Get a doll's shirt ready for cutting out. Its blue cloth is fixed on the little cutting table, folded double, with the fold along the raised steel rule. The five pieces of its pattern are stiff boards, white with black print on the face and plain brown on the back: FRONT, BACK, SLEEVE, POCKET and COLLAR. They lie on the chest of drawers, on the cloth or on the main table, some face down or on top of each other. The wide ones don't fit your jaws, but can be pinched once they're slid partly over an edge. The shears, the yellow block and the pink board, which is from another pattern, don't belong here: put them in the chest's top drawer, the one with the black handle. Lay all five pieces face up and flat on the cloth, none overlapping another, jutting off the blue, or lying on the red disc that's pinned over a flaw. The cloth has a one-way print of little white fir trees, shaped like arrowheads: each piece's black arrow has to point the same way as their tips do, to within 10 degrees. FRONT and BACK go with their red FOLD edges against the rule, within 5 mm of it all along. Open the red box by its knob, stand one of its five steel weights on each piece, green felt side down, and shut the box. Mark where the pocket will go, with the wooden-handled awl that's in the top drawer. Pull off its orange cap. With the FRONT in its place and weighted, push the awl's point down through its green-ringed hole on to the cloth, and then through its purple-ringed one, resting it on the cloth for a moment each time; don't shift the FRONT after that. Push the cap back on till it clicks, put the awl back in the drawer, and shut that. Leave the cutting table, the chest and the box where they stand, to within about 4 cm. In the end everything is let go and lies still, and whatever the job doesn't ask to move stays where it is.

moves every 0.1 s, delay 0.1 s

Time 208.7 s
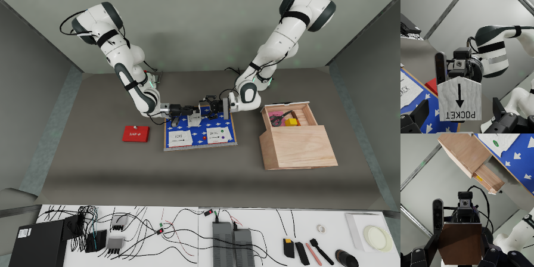C570 R494682353600500500500571570063e375601426 L490682355401508493490430571089e612597428

L502500499
L502500499
hold
hold
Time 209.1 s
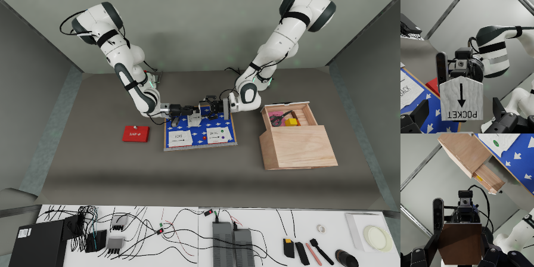C570 R494682353600500500500571570063e375601426 L490682355401508493489430570089e612597428

hold
L500499501500500501489
L500499501500500501489
L500499501500500501483
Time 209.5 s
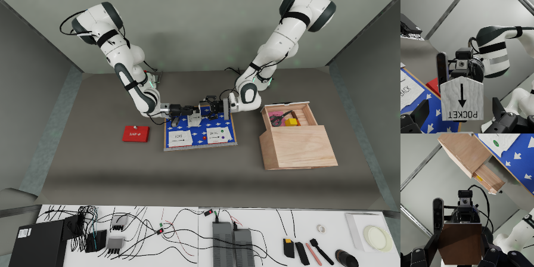C570 R494682353600500500500571570063e375601426 L490682355401508493489430570083e612597428

L500499501500500501493
L500499501500501501487
L500499501500501501493
L500500501500500500487
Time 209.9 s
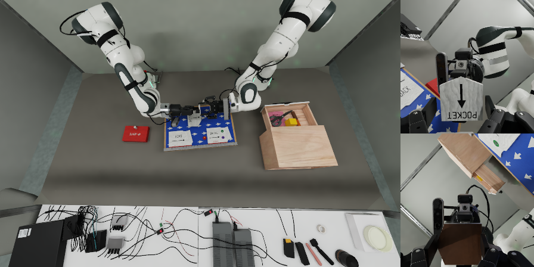C570 R494682353600500500500571570063e375601426 L490682355401507493490430570068e612597428

L500501501500500500493
L500501501500500500460
L501501500500500500460
L501501501500500500460
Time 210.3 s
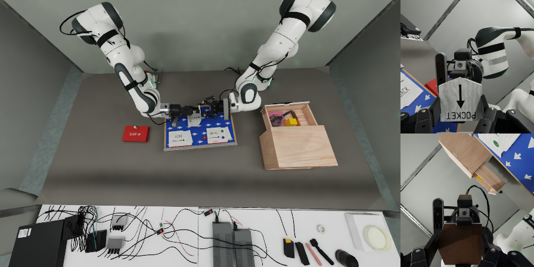C570 R494682353600500500500571570063e375601425 L490681355400507493490429570058e612598428

L501501501500500500460
L501501501500500500460
hold
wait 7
R501500500501500500522
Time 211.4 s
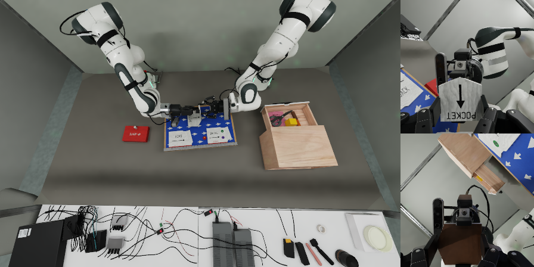C570 R494682353600500500500571570063e375601425 L490681355400507493490429570057e612598428

R501500499500500500522
R501499499500500500522
R500499499500500500514
L499498499
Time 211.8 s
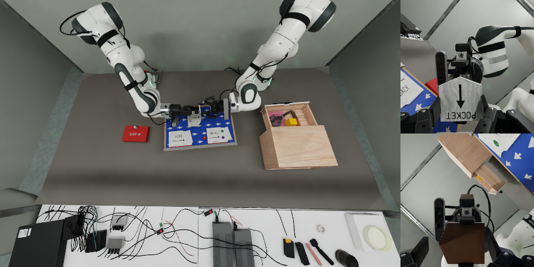C570 R494681353600500500500571570085e375601425 L490682355400507493490429570057e612598428

L499497498
R492501500 L507497499500500499490
R483501500 L515497499
R461500499499500503500 L507507504495502487490
R439499499497499507500 L497517510490504475490
R416494498492497518500 L482526516485507463490
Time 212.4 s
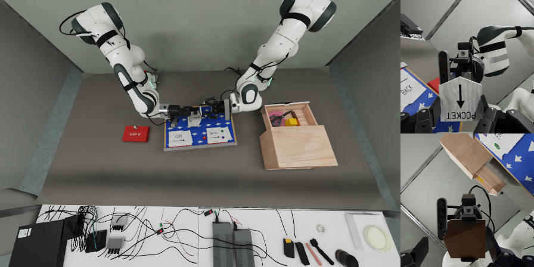C570 R491682351600501499500572570085e374600426 L492685355401511493487431571057e612597428

R401488497488496527500 L469524517483508458490
R394480496485496534500 L467515513485507464490
R393478496483496538500 L470508506488505471490
R395480497483496539500 L476508500490504477490
